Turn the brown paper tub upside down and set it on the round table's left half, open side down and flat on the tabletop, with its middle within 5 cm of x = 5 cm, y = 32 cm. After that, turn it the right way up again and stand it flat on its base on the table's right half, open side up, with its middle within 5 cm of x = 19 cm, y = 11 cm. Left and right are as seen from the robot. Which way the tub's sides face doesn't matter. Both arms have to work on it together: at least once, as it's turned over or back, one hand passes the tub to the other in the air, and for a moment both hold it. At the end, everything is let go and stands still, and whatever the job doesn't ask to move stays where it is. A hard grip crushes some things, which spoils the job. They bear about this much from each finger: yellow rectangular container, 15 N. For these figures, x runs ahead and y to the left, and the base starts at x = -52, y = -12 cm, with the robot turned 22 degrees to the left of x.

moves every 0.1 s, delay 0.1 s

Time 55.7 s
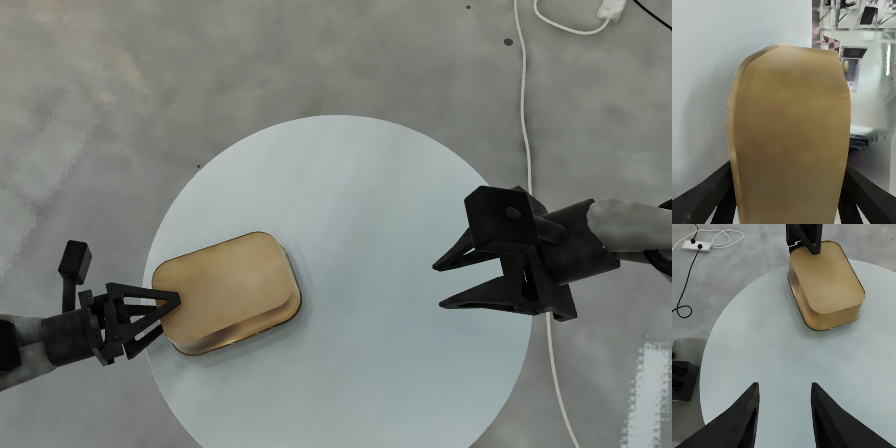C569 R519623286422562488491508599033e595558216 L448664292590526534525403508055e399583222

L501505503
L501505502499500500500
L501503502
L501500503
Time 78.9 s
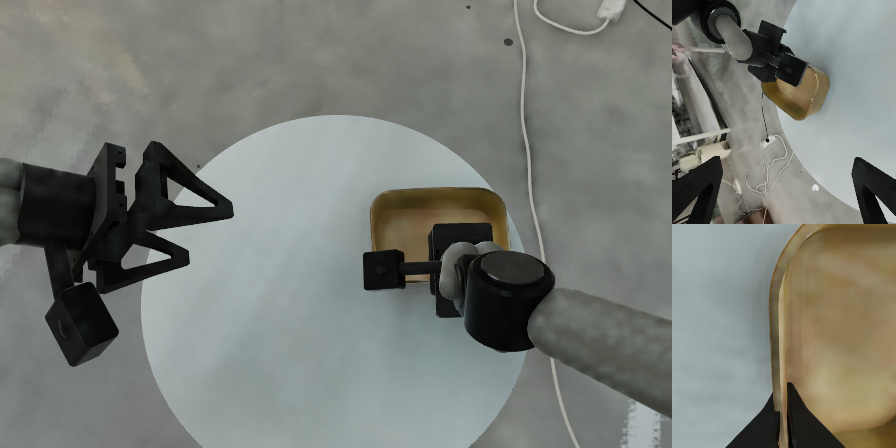C569 R530670300500599514500486599002e576573239 L469610295576564506439575476079e395564221

hold
hold
hold
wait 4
R500500500500500500521
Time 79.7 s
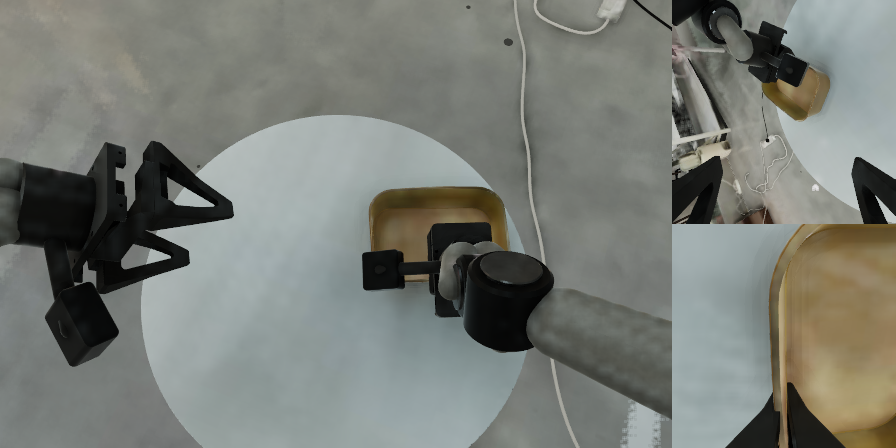C569 R530670301500599515499485599002e576573239 L469610295576564506439575476079e395564221

R500500500500500500521
R499500499500500500513
R500500499
hold
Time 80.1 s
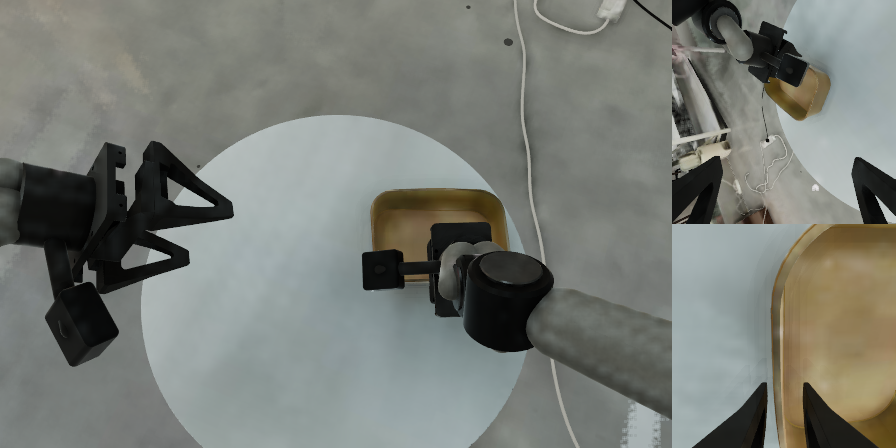C569 R529670301500599515499485599023e576573239 L469610295576564506439575476079e395564221

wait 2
R501481497
R500462494
R501445494
R506441494
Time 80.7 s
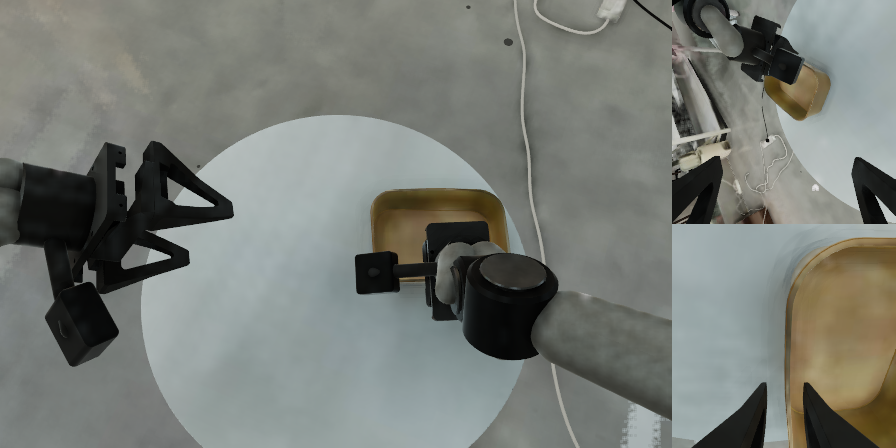C569 R527662299499599516497484599023e577568238 L469610295576564506439575476079e395564221

R505463496
R504487498
R504502496
R502503495
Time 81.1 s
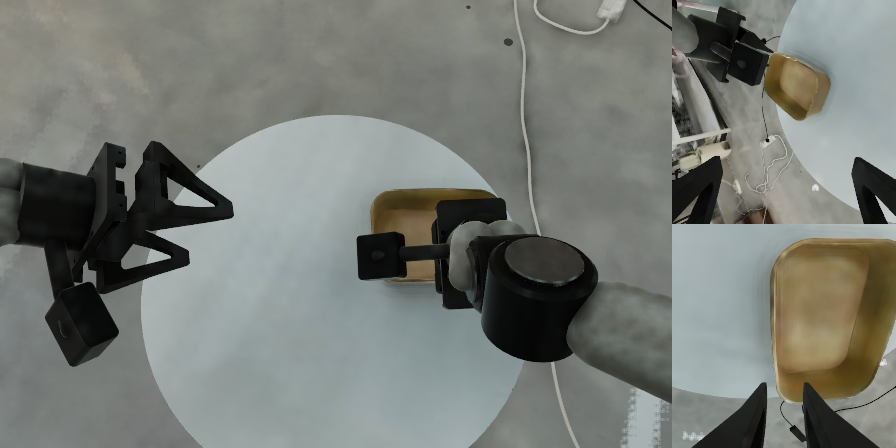C569 R528649299500598518497482598023e579559235 L469610295576564506439575476079e395564221

R502502496
R502502496
R502501497
R502501498
hold
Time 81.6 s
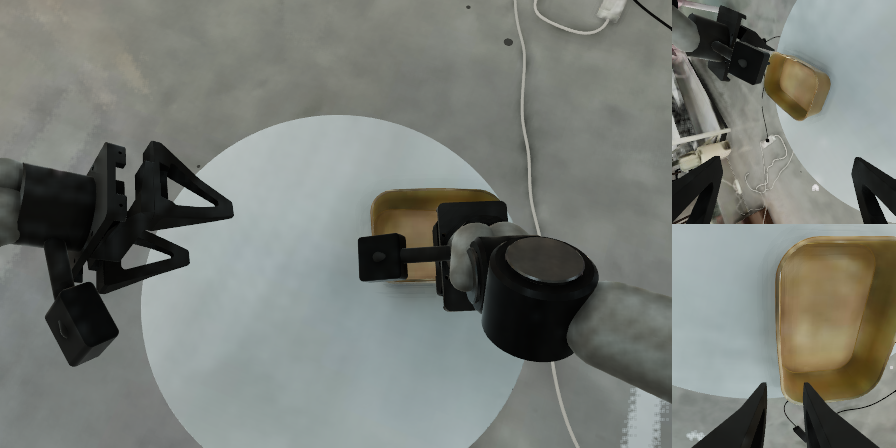C569 R528649298500599516498484599023e579560235 L469610295576564506439575476079e395564221

hold
hold
hold
hold
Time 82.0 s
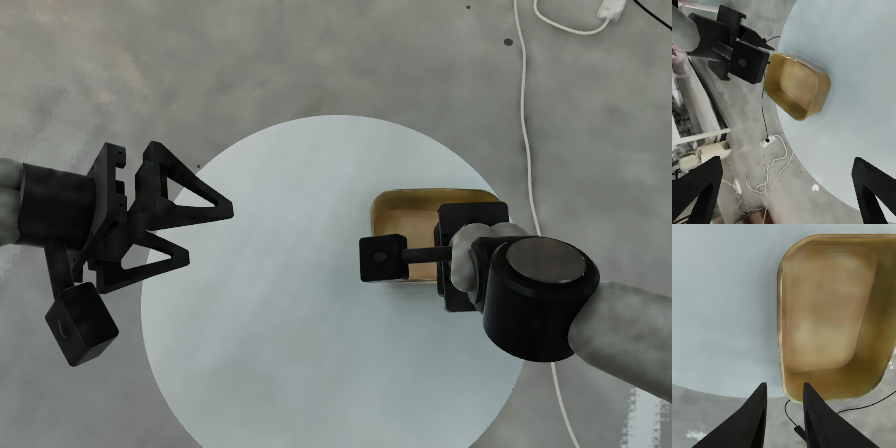C569 R528649298500599516498484599023e580559235 L469610295576564506439575476079e395564221

hold
hold
hold
hold
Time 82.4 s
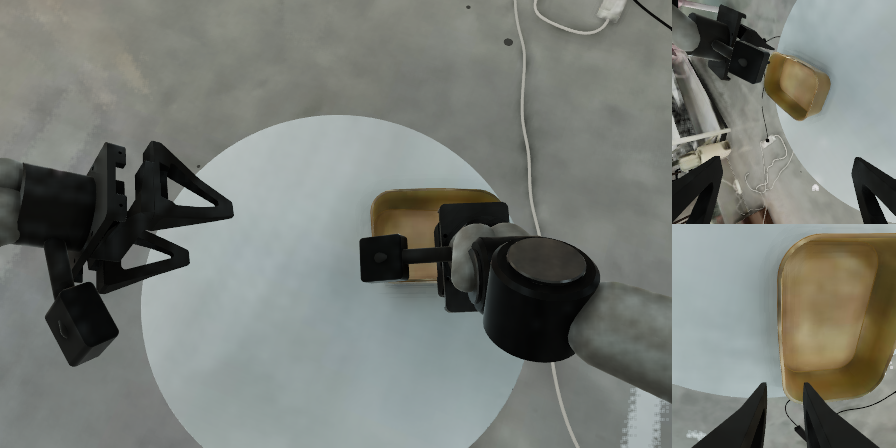C569 R528649298500599516498484599023e580559235 L469610295576564506439575476079e395564221

hold
hold
hold
hold
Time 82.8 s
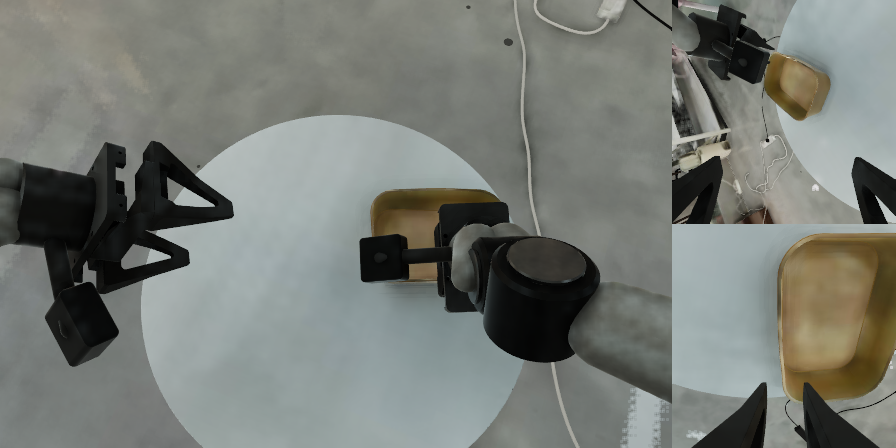C569 R528649298500599516498484599023e580559235 L469610295576564506439575476079e395564221

done
